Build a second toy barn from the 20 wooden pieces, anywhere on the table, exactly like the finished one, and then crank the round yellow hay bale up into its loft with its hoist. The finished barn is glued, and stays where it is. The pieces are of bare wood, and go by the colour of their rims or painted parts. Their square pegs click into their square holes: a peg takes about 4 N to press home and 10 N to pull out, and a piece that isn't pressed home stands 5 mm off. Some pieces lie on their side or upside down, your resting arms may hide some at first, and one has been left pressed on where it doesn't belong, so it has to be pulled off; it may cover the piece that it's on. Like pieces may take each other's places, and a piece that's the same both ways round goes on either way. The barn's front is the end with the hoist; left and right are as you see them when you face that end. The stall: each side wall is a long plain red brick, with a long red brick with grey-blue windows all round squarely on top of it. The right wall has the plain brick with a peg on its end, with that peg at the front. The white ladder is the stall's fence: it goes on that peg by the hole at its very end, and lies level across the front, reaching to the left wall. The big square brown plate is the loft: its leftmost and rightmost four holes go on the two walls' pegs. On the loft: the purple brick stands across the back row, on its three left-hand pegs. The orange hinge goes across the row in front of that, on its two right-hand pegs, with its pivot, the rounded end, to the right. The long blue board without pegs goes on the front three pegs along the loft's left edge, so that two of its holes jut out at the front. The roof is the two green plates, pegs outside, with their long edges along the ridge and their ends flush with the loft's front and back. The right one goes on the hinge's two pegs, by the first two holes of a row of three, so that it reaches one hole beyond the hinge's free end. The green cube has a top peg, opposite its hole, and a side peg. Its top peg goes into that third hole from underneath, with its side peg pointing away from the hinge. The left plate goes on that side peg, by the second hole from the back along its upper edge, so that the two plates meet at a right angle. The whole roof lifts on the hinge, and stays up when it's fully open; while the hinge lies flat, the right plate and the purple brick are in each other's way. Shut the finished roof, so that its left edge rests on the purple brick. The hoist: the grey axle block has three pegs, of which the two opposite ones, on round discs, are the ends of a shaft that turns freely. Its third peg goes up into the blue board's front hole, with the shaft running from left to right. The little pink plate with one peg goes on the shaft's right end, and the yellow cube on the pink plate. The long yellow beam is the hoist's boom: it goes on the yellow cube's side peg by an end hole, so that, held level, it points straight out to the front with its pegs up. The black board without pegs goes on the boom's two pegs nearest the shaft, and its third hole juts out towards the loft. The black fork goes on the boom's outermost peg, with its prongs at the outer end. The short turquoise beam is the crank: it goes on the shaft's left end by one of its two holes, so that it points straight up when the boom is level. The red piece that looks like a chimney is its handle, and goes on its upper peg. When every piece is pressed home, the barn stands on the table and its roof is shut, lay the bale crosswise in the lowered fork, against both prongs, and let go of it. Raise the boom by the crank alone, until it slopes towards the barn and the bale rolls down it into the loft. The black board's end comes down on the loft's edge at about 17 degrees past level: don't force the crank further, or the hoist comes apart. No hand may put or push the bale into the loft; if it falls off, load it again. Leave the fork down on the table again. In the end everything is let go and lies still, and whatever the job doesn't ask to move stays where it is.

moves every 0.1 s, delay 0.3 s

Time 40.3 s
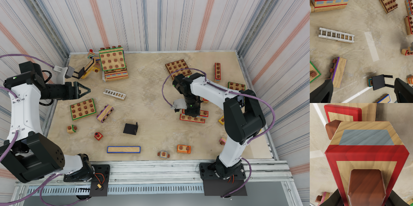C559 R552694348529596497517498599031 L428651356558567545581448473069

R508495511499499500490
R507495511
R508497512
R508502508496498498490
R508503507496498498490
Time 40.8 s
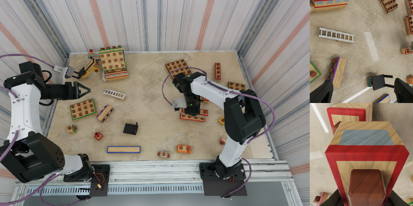C559 R552693352527596500517495598031 L428651356558567545581448473069

R508503504496499497490
R508502503496499498490
R507502504496499498490
R508503502495499498490
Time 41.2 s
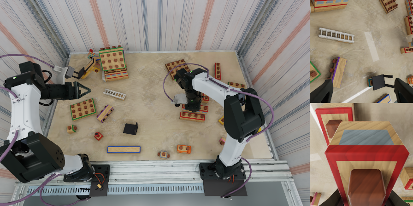C559 R553692355527596501517495598031 L428651356558567545581448473069

R508503503495499498490
R508503503495499498490
R507503500495499497490
R507503497495499497490
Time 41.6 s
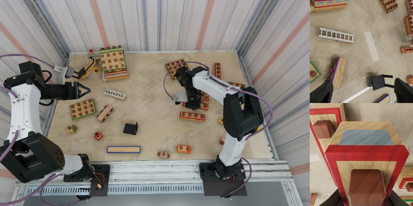C559 R553692358526596501518494598031 L428651356558567545581448473069

R507504494494498497490
R507504494494498497490
R507504494494499498490
R507504494494499498490
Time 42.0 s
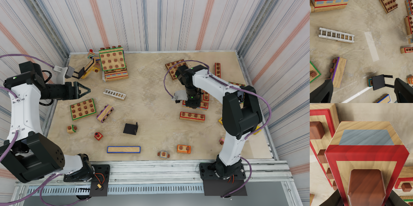C559 R553692359526596502518493598031 L428651356558567545581448473069

R506503494495499498490
R504501495496499498490
R502500497
R501500498
hold
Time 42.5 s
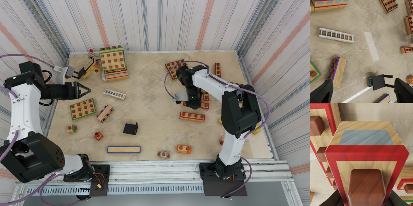C559 R554693358528596498517497599031 L428651356558567545581448473069

hold
hold
hold
R497500491501501501490
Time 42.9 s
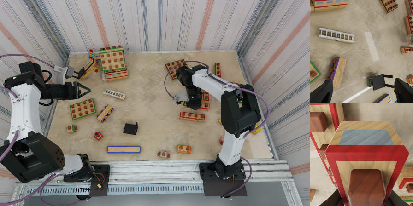C559 R555693358529596497516498599031 L428651356558567545581448473069

R494501484
R494501480
R493498479502502502490
R492494483505502503490
R493492486505502504490
R493493489505502504490
R493497491505502504490
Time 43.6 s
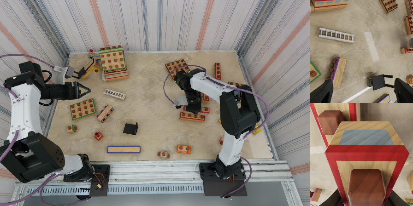C559 R554695352531595494515501599031 L428651356558567545581448473069

R493499492505502504490
R493502494504502504490
R493503497505502504490
R493503499505502504490
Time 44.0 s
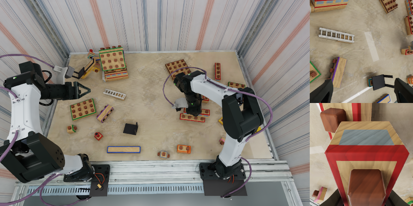C559 R554695349532595493515502599031 L428651356558567545581448473069

R493503499505502504490
R493502499504502504490
R493502499504502504490
R493502499504502504490
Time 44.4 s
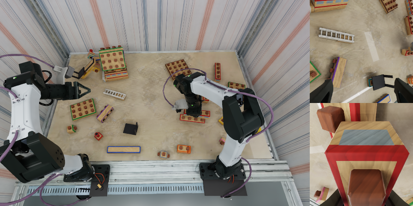C559 R554695348532595494515501599031 L428651356558567545581448473069

R493502499504502504490
R493502499504501504490
R493502500502500503490
R494502501502500503490
R495501501
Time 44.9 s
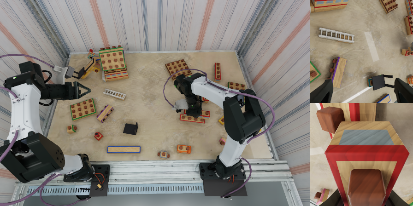C559 R554695348531595496516499599031 L428651356558567545581448473069

R497501500
R498501499
R498501499
R498500499
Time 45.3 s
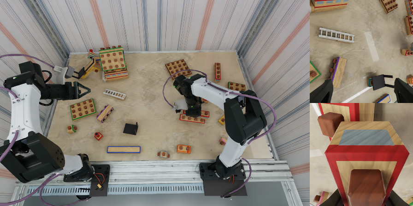C559 R554695348530595498516497599031 L428651356558567545581448473069

R498500499
hold
hold
hold
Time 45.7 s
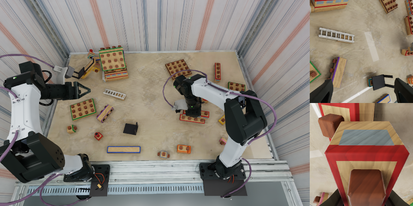C559 R553695348529596498517497599031 L428651356558567545581448473069

hold
hold
R501501500
R502503501499501499490
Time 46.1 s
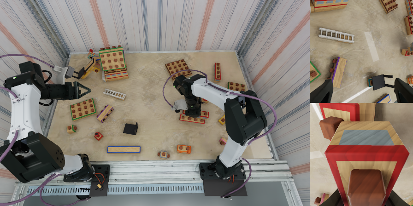C559 R553695348528596498517497599031 L428651356558567545581448473069

R502503501
R502502501
R502502501
R502502501
R502502501
R502502501
R502502501
R502502501
R502502501
R501502501
R501502500
R501502500
R501502500
R501502500
R501502499
R501502499
R501502499
R501502499
R501502500
R501502499
R501502499
R502502499
R502502499
R502502499
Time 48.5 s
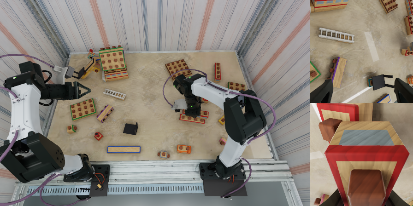C559 R553696349528596497518497598031 L428651356558567545581448473069

R501502498
R501502498
R501502498
R502501499
R502500499
R502500499
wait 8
R501500498
hold
R501500498
R501500499
R501500499
R501500499
R501500498
R501499498
R501500498
R501500498
R501500498499499499490
R501500498
R501500497
R501500497
R501500497
R501500497
R501500497
R501500497
R501500498
R501500497
R501500498
R501500498
R501500498
R501500498
R501500498
R501500498
R501500498
R501500498
R501500497
R501500497
R501500497
R501500497
R501500497
R501500497
R501500497
R501500497
R501500497
R501500497499499499490
R501500497
R501500497
R501500497
R501500497
R501500497
R501500497
R501500497
R501500497
R501500497
R501500497
R501500497
R501500497
R501500497
R501500497
R501500497
R501500497
R501500497
R501500497
R501500497
R501500497
R501500497
R501500497
R501500497
R501500497
R501500497
R501500497
R501500497
R501500497
R501500497
R501500497499499498490
R501500497
R501500497
R501500497
R501500496
R501500497
R501500497
R501500497
R501500497
R501500496
R501500496
R501500496
R501500496
R501500496
R501500496
R501500496
R501500496
R501500496
R501500496
R501500496
R501500496
R501501496498500499490
R502501496
R501500496
R501500496
R501501496
R501501496
R501501496
R502501496
R501501496
R501501496
R502502496
R502502496
R502502496
R502502496
R502502496
R502502496
R502502496
R502502496
R502502496
R502504496
R502505496
R502505495
R503505494
R502505495
R502505495
R502505495
R502505495
R503505495
R502505495
R503505494
R502505495
R502499495
R501494496
R501494497
R500494498
R501495500
R502496502
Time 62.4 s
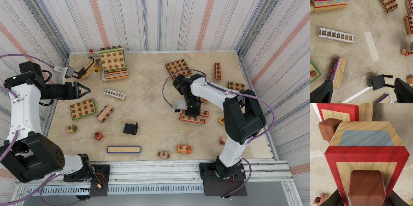C559 R553695348530595497516498599031 L428651356558567545581448473069

R502497503
R502497504
R502497504
R502497505
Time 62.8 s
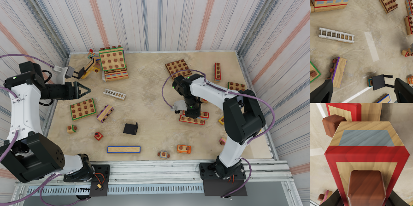C559 R552695346530595495516500599031 L428651356558567545581448473069

R502497505
R502497505
R502497505
R501497504
R501497504
R501497504
R500497505
R499498506503501501490
R499498505503501501490
R498498505
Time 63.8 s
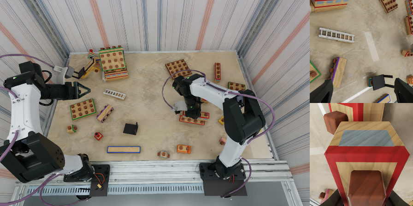C559 R553695346531595494516501599031 L428651356558567545581448473069

R497498505
R497498504
R497498504
R497498504
R498498504
R498499503
R498499503
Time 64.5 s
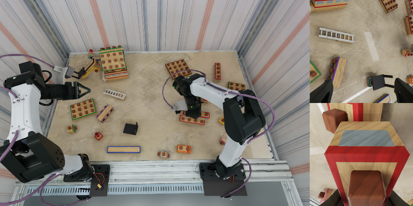C559 R553695346531595494516501599031 L428651356558567545581448473069

R498499502
R499499502
R499499502
hold
hold
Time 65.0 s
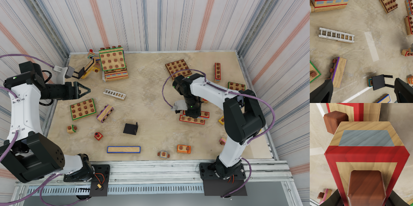C559 R553694347531595495516500599031 L428651356558567545581448473069

hold
hold
R501502501
R502505501
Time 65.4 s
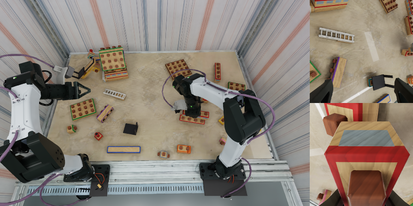C559 R553695347530595496517499599031 L428651356558567545581448473069

R502505501
R502505499
R502504497
R502504496
R503504496
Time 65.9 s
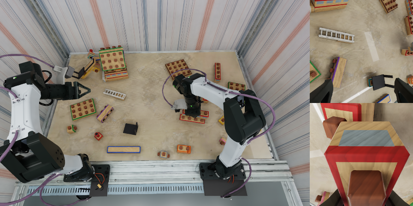C559 R553695348529596497517498599031 L428651356558567545581448473069

R503504496
R503504496
R503504496
R503503496
R502503497
R501502498
R501501498
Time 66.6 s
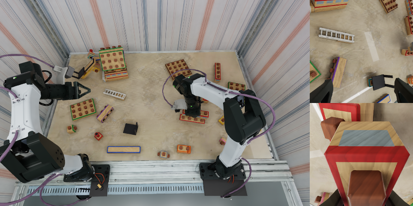C559 R553695348529596497517498598031 L428651356558567545581448473069

R501501498
R501501498
R501501498
R501501498
R501501498
R501501498
R501501498
hold
R501501499
hold
hold
hold
hold
hold
R500501499
hold
hold
hold
hold
hold
R500501500
R500502500
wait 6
R500498498498501500490
R500494497
R500494498
R500494498
R499495499
R499496499
R499496499
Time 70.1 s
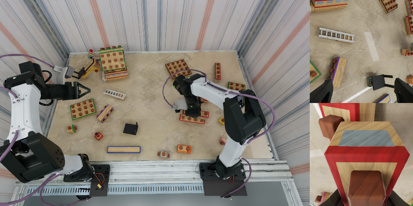C559 R553695348530595496517498599031 L428651356558567545581448473069

R499496499
R499496499
R499496499
R499496499
R498496499
R498497501
R497497503
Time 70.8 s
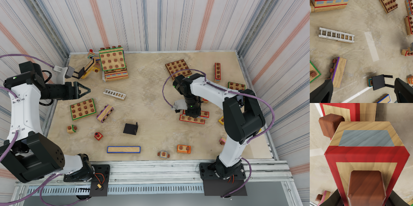C559 R553695347531595495517500599031 L428651356558567545581448473069

R496498504503500502490
R496498504503500502490
R496499504503500502490
R496499504503500502490
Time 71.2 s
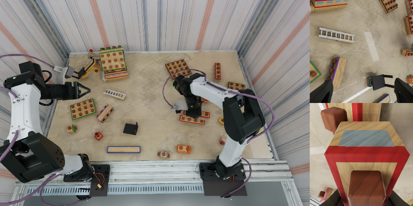C559 R554695346531595493517501599031 L428651356558567545581448473069

R497499503503500502490
R497499503503500502490
R497499504503501502490
R497499503502500502490
R498499503
R498499502
R499499501
hold
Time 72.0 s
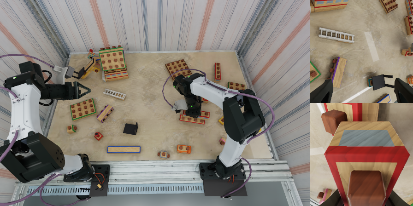C559 R553695347531595494517500599031 L428651356558567545581448473069

hold
hold
hold
hold
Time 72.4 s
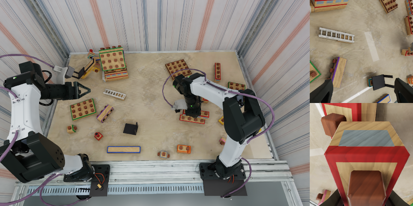C559 R553695348530595495517500599031 L428651356558568545581448473069

hold
hold
hold
R500502499500500500490
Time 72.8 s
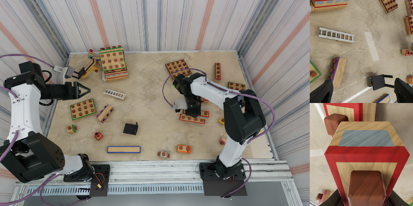C559 R553694348530595496517499599031 L428651356558568545581448473069

R499504499501501500490
R500505498
R501505498
R501504498
R500502499
R500502499
R500502499
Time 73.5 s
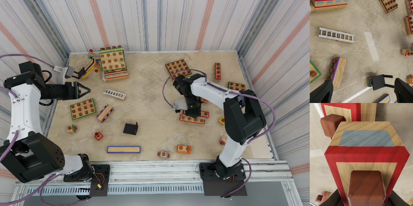C559 R553695348529596496517499599031 L428651356558568545581448473069

R501502499
R501501499
hold
hold
hold
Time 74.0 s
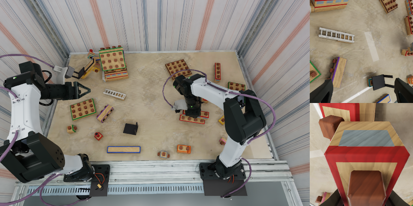C559 R553695348529596497518498598031 L428651356558567545581448473069

R500502499
R500502499499499499490
R500502499
R500502499
R500502499
R500502499
R500502499
R500502499
R500502499
R500502499
R500502499
R500502499
R500502499
R500502499
R500502499
R500502499
R500502499
R500502499
R500502499
R500502499
R500502498
R501502498
R501502498
R501502498
R501502498
R501502498
R501502498
R501502498
R501502498
R501502498
R501502498
R501502498
R501502498
R501502498
R501502498
R501502498
R501502498
R501502498
R501502498
R501502498
R501501498
R501499499
R502498501
R502498502
R502497504
R503496507
R503493509499500499490
R503491511
R502490512
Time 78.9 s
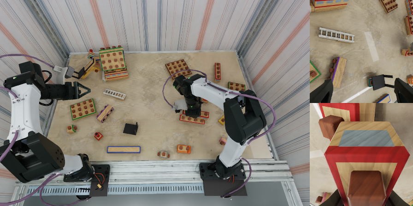C559 R553695348529596497517498599031 L428651356558568545581448473069

R503487512
R504486510
R505486508
R506488506
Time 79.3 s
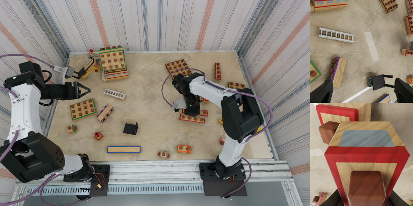C559 R552696350530595496515499599031 L428651356558568545581448473069

R506489505
R506489505500503500490
R506489505501503500490
R506489505501503500490
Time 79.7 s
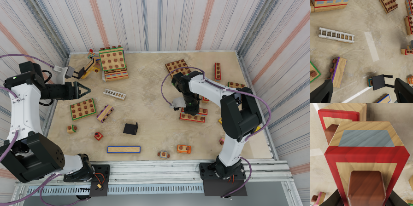C559 R552695351530595496515499599031 L428651356558568545581448473069

R505491503
R503493502
R501496501
R501497501
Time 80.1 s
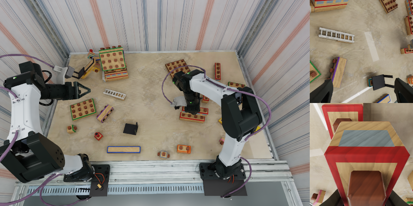C559 R552694352530595496517499599031 L428651356558568545581448473069

R500498501
R500498501
R500498501
R500498501
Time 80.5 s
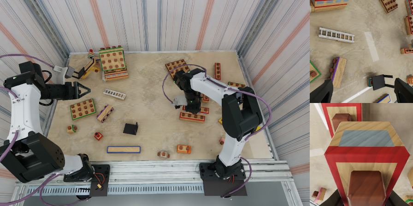C559 R553693352530595495517500599031 L428651356558568545581448473069

R500498501
R500498501
R500498501
R500498501
R500498501
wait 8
R497501496
R494502492
R493503489
R493505487
R495507488
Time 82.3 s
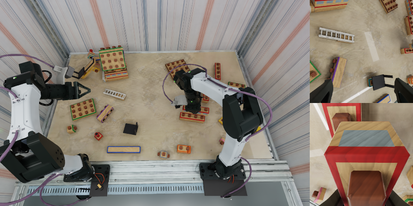C559 R553692352529596496518498598031 L428651356558568545581448473069

R496508488498499500490
R495507488
R495507489
R495509491
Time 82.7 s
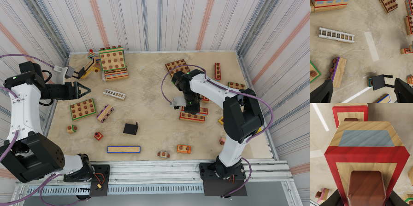C559 R551691350529596497517498598031 L428651356558568545581448473069

R498513492
R498512493
R496510496
R495508498
